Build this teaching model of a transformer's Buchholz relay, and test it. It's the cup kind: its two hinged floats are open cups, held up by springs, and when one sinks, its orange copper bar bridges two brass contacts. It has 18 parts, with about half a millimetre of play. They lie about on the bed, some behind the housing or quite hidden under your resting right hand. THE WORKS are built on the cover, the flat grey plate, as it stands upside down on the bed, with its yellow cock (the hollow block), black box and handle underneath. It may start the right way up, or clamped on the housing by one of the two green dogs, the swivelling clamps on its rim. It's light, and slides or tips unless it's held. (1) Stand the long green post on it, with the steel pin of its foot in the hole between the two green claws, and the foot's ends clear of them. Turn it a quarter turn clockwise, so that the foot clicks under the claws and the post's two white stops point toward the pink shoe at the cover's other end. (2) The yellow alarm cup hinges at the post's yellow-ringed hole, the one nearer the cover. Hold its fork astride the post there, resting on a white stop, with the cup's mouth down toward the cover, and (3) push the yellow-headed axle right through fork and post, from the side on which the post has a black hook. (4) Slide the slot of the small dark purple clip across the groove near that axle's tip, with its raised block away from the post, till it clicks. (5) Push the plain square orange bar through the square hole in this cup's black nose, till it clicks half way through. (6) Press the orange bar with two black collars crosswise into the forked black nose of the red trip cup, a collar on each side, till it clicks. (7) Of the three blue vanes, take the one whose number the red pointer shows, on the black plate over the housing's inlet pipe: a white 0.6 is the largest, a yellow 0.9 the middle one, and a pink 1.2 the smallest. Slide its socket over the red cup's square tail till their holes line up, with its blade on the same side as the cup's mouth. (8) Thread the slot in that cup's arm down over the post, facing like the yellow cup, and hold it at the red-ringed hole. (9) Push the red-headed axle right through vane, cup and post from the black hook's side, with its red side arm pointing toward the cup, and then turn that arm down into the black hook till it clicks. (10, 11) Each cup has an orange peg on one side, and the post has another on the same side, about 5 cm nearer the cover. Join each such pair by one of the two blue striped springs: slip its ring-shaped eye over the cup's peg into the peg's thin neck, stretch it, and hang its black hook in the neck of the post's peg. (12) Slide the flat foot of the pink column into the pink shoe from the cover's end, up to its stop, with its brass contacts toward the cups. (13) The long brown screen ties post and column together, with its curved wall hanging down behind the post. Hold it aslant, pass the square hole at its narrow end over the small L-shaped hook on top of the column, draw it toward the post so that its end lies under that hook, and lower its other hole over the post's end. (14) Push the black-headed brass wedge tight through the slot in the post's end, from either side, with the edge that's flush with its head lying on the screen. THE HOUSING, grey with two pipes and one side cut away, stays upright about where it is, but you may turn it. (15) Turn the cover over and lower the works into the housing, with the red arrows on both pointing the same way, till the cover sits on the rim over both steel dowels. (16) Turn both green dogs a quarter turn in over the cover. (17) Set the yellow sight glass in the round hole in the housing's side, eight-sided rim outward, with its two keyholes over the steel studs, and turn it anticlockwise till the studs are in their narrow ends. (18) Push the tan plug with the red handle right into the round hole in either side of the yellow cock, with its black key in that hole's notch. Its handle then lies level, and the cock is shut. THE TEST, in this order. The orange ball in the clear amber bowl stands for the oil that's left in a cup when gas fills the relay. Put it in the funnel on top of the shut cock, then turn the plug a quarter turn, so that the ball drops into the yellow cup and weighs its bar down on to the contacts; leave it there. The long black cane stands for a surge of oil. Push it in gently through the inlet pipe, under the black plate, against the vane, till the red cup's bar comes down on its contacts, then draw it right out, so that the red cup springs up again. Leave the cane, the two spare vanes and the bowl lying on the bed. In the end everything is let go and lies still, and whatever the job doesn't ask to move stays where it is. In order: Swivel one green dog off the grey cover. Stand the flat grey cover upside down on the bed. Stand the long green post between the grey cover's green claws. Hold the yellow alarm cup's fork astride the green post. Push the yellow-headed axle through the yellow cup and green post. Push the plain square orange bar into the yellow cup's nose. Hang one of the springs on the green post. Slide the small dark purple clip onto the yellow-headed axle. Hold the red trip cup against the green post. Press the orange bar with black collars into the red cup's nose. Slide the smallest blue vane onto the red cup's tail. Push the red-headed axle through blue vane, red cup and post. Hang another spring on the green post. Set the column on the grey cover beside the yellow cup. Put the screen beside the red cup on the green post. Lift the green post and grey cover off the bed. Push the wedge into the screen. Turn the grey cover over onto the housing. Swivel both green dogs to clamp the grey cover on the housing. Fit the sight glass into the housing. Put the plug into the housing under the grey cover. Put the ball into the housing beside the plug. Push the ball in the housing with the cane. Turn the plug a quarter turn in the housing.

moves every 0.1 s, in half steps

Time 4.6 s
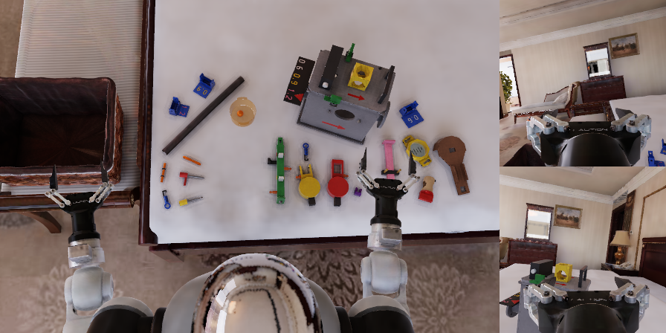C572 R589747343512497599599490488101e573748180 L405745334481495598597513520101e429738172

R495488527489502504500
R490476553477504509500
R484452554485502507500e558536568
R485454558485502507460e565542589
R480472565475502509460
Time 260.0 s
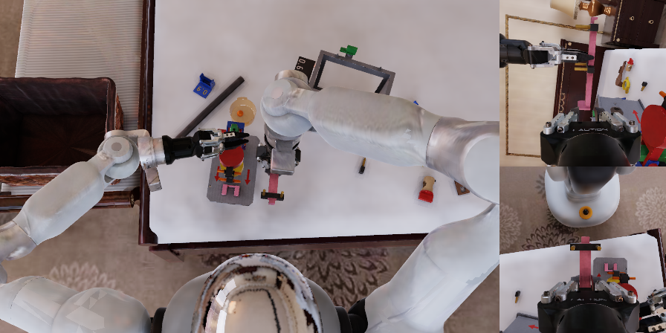C572 R520743322499600492401500512020e587621289 L504743345598506520497599484027e374713266

Re510510508 L518504498505504497500
L516504499505504495500
L516502499505504495500
L514504499504502497500e507502515
L514502499505504497500e505498517
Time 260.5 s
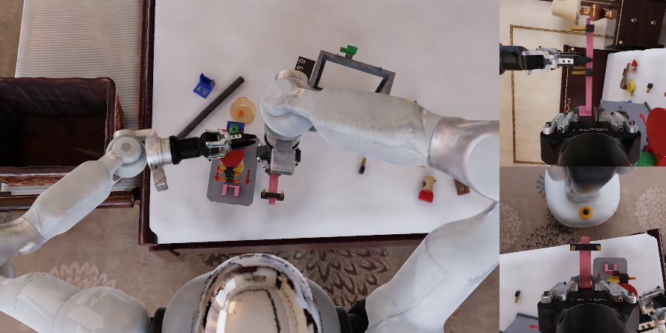C572 R520743322499600491401500512020e588623290 L508744345599502517500599489027e376716269

L510504500
L504502501
hold
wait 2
L520502498
L538506495
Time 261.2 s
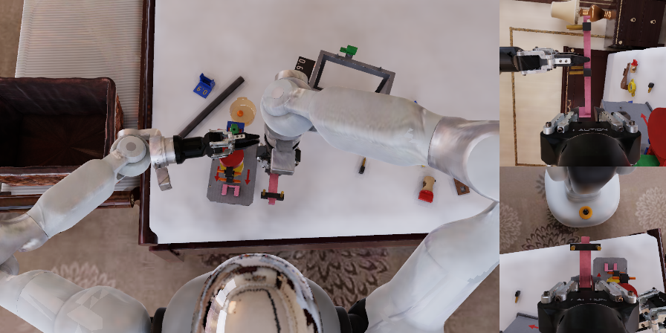C572 R520743322499600491401500512020e588623290 L511744345599501516500600490027e377717271

L531502490
L525502491
L527506495
L531504492
L524504495e508496519
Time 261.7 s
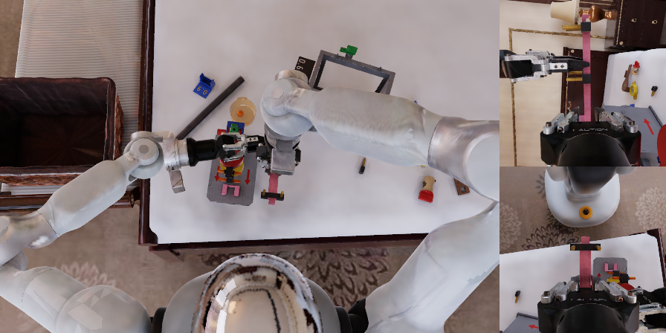C572 R520743322499600491401500512020e588623290 L518745343599501516500600490027e380719274

L520502500e506492519
L516500501
L517500503
L511502502
L511502502
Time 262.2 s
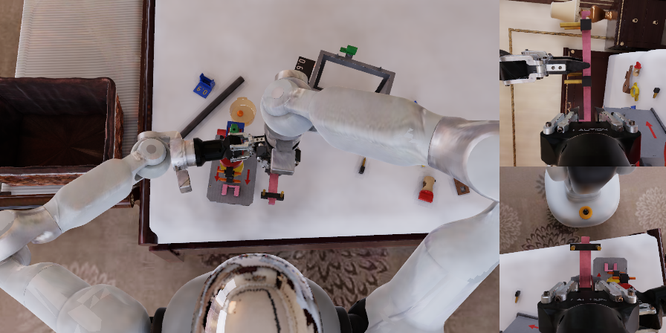C572 R520743322499600491401500512020e588623290 L521745343599501516500600490027e381719277

L511502504
L511500502
L504500501498500498473e502492510
L500500502498500498473e499490506
L500502502500498500483
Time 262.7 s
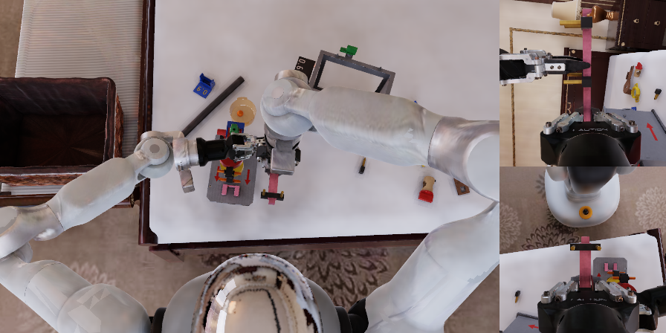C572 R520743323499600492401500512020e588623290 L523745344599501516501599489012e382719278

L498500502500498500488
L498502500500500500488
L498502500500500500488
hold
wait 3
R500500500498500500514
